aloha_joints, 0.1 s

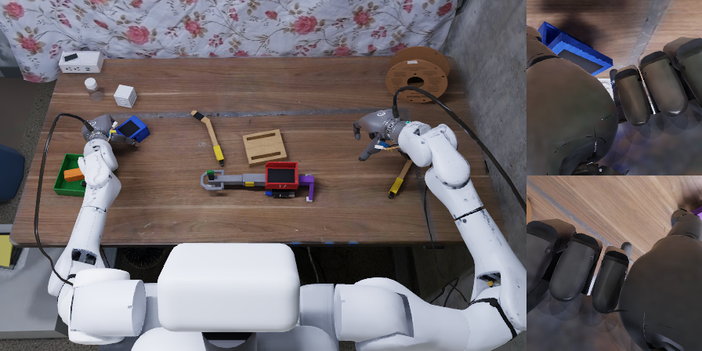R joints -63 -69 12 -121 -20 2 51, 510 -303 227, 0 0 -100, -100 -3 0, 56, tips -61 -129 237, -58 -197 237, -23 -145 131, -4 -146 130, 13 -153 123. L joints 41 33 12 -80 45 27 -17, 663 432 40, 19 -17 -97, 66 75 0, 89, tips -74 122 218, -77 230 215, -29 158 121, -10 158 117, 5 162 110. Camera -166 -42 1252, 50 1 -87, 1 -100 0
[0.724, 0.582, 0.210, -1.405, 0.793, 0.472, -0.300, 0.95, -0.074, 0.122, 0.218, -0.077, 0.230, 0.215, -0.029, 0.158, 0.121, -0.010, 0.158, 0.117, 0.005, 0.162, 0.110, -1.101, -1.209, 0.203, -2.106, -0.348, 0.041, 0.887, 0.60, -0.061, -0.129, 0.237, -0.058, -0.197, 0.237, -0.023, -0.145, 0.131, -0.004, -0.146, 0.130, 0.013, -0.153, 0.123]

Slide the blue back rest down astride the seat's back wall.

[0.720, 0.580, 0.212, -1.396, 0.793, 0.469, -0.297, 0.51, -0.068, 0.137, 0.220, -0.070, 0.215, 0.218, -0.029, 0.158, 0.121, -0.010, 0.158, 0.117, 0.005, 0.162, 0.110, -1.101, -1.209, 0.203, -2.106, -0.348, 0.041, 0.887, 0.63, -0.061, -0.130, 0.237, -0.058, -0.197, 0.237, -0.023, -0.145, 0.131, -0.004, -0.146, 0.130, 0.013, -0.153, 0.123]
